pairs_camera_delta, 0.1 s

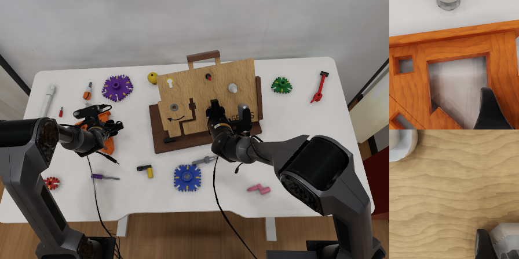R 61 -48 849, -10 -42 90, 16 89 43, 34. L -315 -8 943, -13 -19 97, 95 -29 7, 38. Camera 873, -6 -41 -91

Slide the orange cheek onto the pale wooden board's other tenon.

R: grip=-34 | L: position x=-4 y=-3 z=+11 rotation rx=+0.4 ry=-0.2 rz=+0.3 grip=+1
